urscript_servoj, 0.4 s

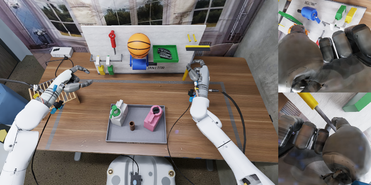R joints -39 -40 -32 -96 20 -12 -42, 719 -253 235, 82 51 -26, -53 85 1, 6, tips -51 -151 230, -50 -165 231, -27 -138 139, -6 -140 136, 14 -147 129. L joints 65 38 -14 -121 0 16 -27, 574 244 291, 36 -74 -57, 90 44 1, 45, tips -64 128 239, -63 184 239, -27 136 142, -7 138 139, 12 145 130. Camera 152 3 853, 52 1 -85, 2 -100 -1
servoj([-0.6811, -0.6930, -0.5621, -1.6703, 0.3476, -0.2145, -0.7340]) # right
rq_move(238) # right
set_thumb([-0.051, -0.151, 0.230]) # right
set_index([-0.050, -0.165, 0.231]) # right
set_middle([-0.027, -0.138, 0.139]) # right
set_ring([-0.006, -0.140, 0.136]) # right
set_little([0.014, -0.147, 0.129]) # right
servoj([1.1372, 0.6598, -0.2469, -2.1147, 0.0034, 0.2817, -0.4647]) # left
rq_move(133) # left
set_thumb([-0.064, 0.128, 0.239]) # left
set_index([-0.063, 0.184, 0.239]) # left
set_middle([-0.027, 0.136, 0.142]) # left
set_ring([-0.007, 0.138, 0.139]) # left
set_little([0.012, 0.145, 0.130]) # left

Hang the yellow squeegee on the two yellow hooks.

servoj([-0.5677, -0.6177, -0.6050, -1.4925, 0.3148, -0.1642, -0.7040]) # right
rq_move(255) # right
servoj([1.1375, 0.6609, -0.2468, -2.1147, 0.0024, 0.2817, -0.4637]) # left
rq_move(125) # left
